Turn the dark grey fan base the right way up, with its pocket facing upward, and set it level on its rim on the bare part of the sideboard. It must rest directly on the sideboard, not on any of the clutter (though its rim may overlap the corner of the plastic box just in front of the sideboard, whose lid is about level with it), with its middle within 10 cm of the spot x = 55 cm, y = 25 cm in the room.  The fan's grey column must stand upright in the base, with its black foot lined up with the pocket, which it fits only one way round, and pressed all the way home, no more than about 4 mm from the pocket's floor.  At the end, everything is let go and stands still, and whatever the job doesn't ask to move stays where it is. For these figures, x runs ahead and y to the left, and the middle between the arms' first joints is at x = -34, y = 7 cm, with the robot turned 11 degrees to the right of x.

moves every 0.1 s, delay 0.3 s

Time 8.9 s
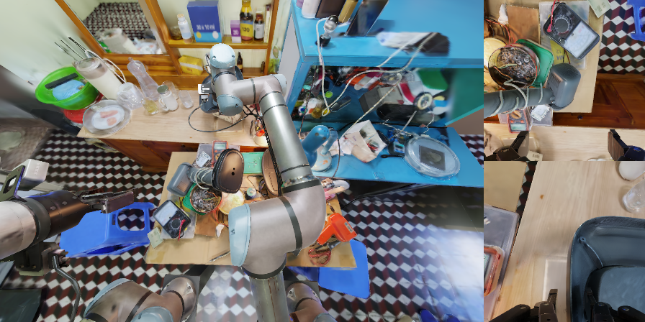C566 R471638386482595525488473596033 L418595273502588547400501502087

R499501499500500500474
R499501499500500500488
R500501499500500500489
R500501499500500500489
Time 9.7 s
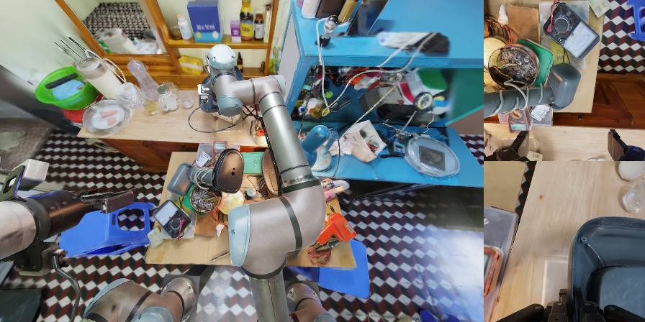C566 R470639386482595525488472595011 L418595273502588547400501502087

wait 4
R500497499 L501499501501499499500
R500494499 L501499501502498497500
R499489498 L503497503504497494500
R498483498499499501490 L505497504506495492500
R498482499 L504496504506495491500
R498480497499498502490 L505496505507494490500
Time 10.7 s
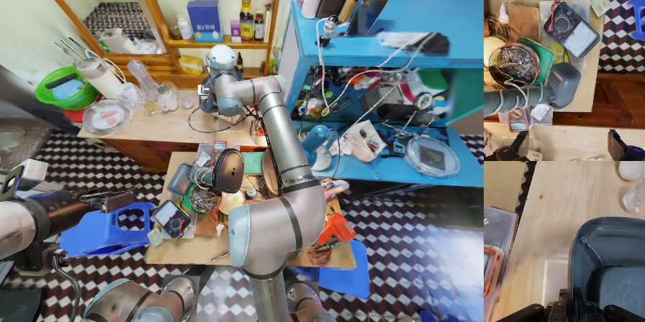C566 R470639386482595525488472595011 L418595273502588548400502501087

R498479496498497503490 L505495505507494489500
R499477494498497504491 L506495505508494489500
R499477494498497505491 L506495505508494488500
R500478491498496506492 L506495506508494488500
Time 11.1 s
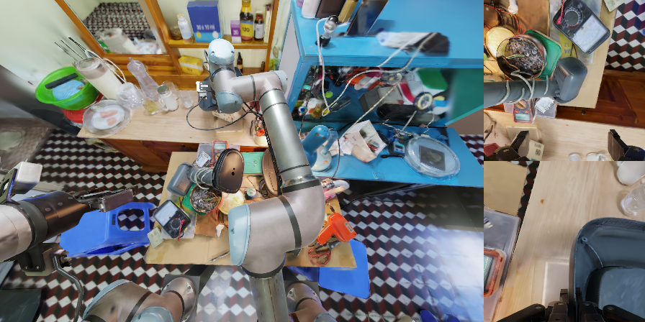C566 R470635385481595524488473595009 L419594274506585552400509498087

R500477490498495507492 L506495506508494488500
R501475487498495508492 L506495506508494488500
R501473486498495508492 L506495506508494488500
R501478487498495507492 L506495505507495490500
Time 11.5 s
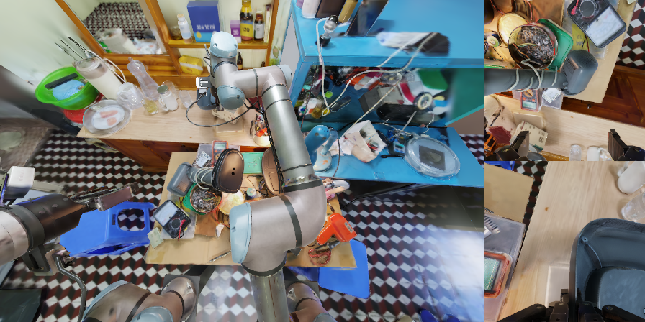C566 R469631383477595521486475596008 L421593276511580558402518494087

R501479485498495507492 L506495504507495490500
R502480484498495508492 L505495504506496490500
R503481482498495508492 L505495504506496489500
R503481480498495508492 L505495505507496489500
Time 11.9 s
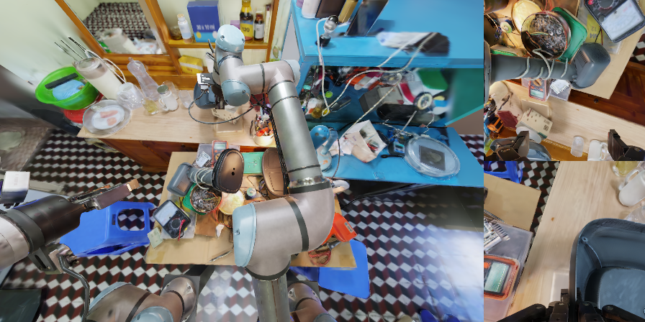C566 R469626380470594518483476596008 L422592277516575564405528490087

R503481480498495508492 L505495505507496489500
R503484484499496506492 L504497504505496491500
R503485484499496507492 L504497504505497491500
R503485483498496507492 L505497504505497491500
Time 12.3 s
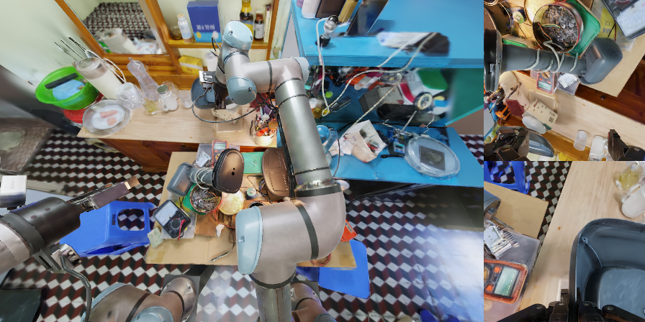C566 R469623376464592515481477596008 L423590278520570569408537489087

R504484481498495507492 L505496504506497491500
R504483480498495508492 L505495504506497490500
R504483479498495508492 L505495504506497489500
R503485483498496507492 L504496504505497491500
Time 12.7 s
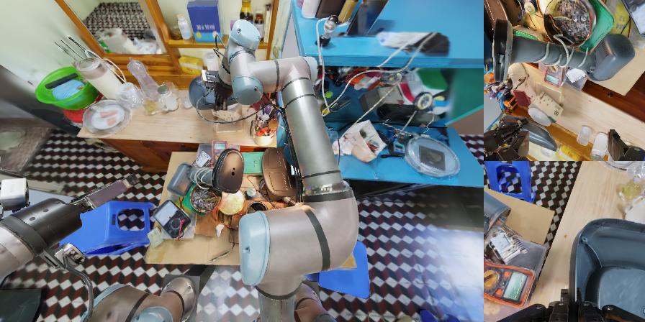C566 R470620372458590511479478595008 L425590279523565572411544488087

R503485482498496507492 L504496504505497491500
R504485482498495507492 L505496504505498491500
R504485481498495507492 L505496505506498490500
R504484479498495507492 L505496505506498489500
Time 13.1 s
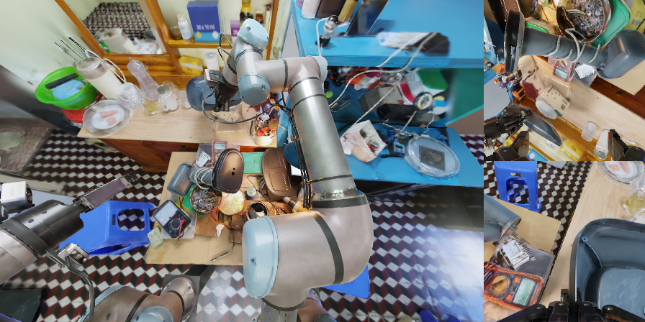C566 R470617367452587507476479595008 L426588280526559576415552488087

R504483479498495508492 L506496505506498489500
R503485482499496506492 L505497504505498491500
R504485482499496507492 L505497504505498491500
R504485482499495507492 L505496504505498491500
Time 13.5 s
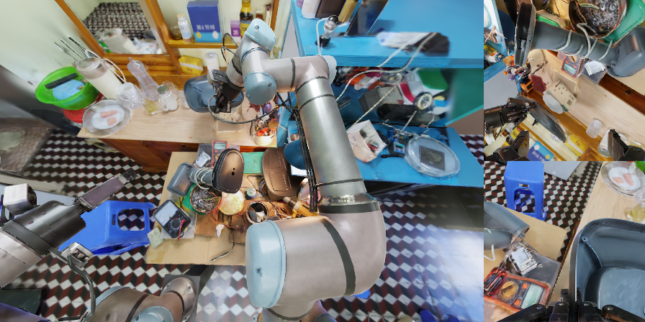C566 R471615362447585503474480594008 L427587281529553579420559490087

R504485481498495507492 L505496505506498490500
R504484479498495508492 L505495505506499489500
R504484479498495508492 L505495505506499489500
R503486482498496507492 L504496504505499491500
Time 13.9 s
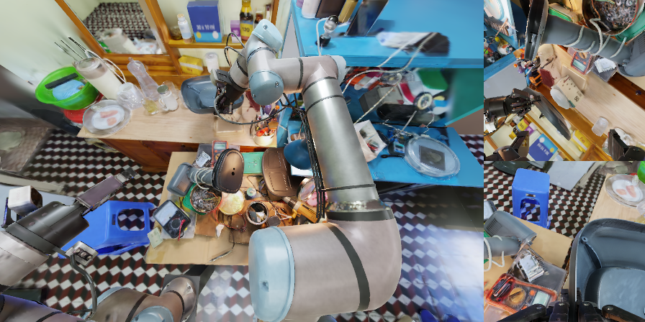C566 R471612358442582500471480594008 L428586282532547582425566491087

R503485482498496507492 L505496504505499491500
R503485482498495507492 L505497504505499490500
R504484480498495507492 L505496505506500490500
R504484479498495508492 L506496505506500489500
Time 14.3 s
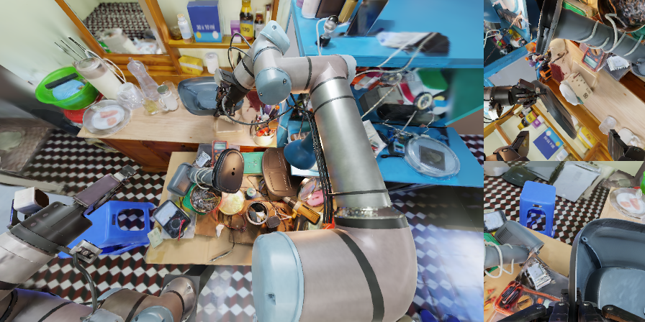C566 R472610353438578495469480593008 L429585283535540585431572494087

R504484478498495508492 L506495505506500489500
R504486482499496507492 L505496504505500491500
R503486482499496507492 L505496504505500491500
R504485482498496507492 L505496504505500490500
